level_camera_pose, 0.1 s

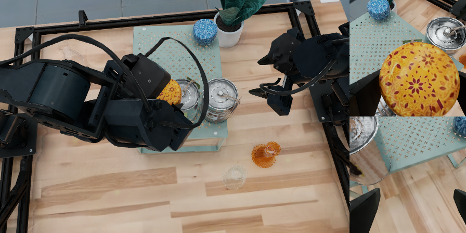R 182 554 298, -62 75 22, 34 -1 94, 75. L -26 479 218, 49 70 52, 73 0 -69, 64. Camera 775, -1 94 35, 100 2 0
R545639325438575522534499594075 L494620304549570552573500431064

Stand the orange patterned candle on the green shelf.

R548644315436577505508500600075 L493620321551570551571500429023
